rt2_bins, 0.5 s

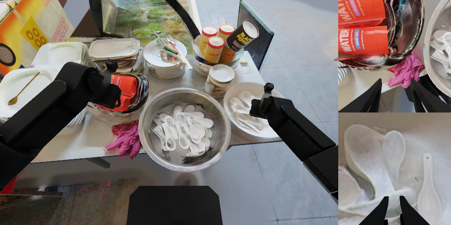R 564 -358 47, 40 -10 -91, -25 -97 0, 14. L 515 227 203, 22 -8 -97, -34 -94 0, 45. Base. Camera 220 28 638, 50 0 -87, 0 -100 -1

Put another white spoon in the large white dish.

0 128 128 128 128 128 128 253 128 127 131 127 126 127 139 128 128 128
